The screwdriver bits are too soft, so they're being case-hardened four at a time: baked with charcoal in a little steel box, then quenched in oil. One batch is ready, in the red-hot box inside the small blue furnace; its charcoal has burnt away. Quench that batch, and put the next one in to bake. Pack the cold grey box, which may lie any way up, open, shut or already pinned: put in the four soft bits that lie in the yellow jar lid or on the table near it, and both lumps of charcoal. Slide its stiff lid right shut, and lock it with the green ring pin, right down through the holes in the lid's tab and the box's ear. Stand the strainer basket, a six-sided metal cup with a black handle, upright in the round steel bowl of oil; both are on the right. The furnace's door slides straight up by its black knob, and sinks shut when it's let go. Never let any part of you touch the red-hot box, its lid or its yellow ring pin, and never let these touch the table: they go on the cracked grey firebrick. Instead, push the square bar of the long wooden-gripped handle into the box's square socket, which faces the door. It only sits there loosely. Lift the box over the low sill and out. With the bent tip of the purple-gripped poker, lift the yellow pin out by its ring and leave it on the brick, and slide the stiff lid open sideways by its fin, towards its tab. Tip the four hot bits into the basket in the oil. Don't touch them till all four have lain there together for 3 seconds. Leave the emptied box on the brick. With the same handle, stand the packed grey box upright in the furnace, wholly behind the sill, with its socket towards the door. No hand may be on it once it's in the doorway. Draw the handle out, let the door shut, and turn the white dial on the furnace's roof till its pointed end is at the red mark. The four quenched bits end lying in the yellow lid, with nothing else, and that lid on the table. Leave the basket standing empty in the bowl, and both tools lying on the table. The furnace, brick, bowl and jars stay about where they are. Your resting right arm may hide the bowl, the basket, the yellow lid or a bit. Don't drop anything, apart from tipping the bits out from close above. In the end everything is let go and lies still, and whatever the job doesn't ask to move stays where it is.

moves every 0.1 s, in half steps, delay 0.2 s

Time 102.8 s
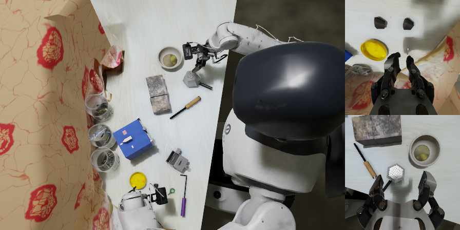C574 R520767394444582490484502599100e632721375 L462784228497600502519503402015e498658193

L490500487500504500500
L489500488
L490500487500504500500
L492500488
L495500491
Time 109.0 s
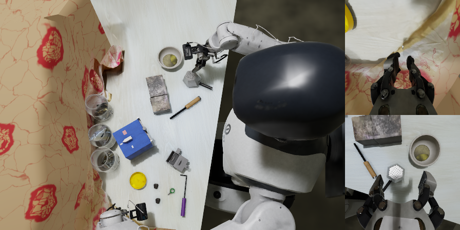C574 R520767394444582489484502599100e632721375 L440785211491600500521502402018e496664195

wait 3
L500518500
L500534500
L503530497
L500524497
L498522499
L500518500
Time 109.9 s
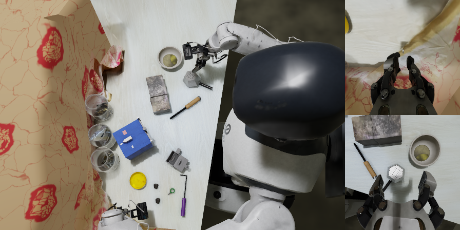C574 R520767394444582489484502599100e632721375 L440790212491600501521502402018e495668197

L500514500
L498514499
L498514499
L498514499
L500514500
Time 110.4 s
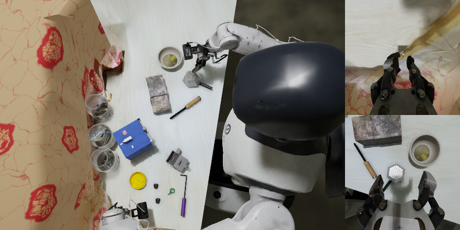C574 R520767394444582489484502599100e632721375 L440795211491600500521502402018e494671198

L500514500
L500508500499500502482
L498502499500500503482
L503502500500500500493
hold
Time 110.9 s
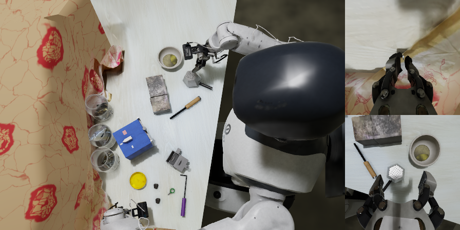C574 R520767394444582489484502599100e632721375 L439797212490599500521503402003e494673198

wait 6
L519492503
L536484507
L539456519
L533432530502498501497
L531444547502492501497
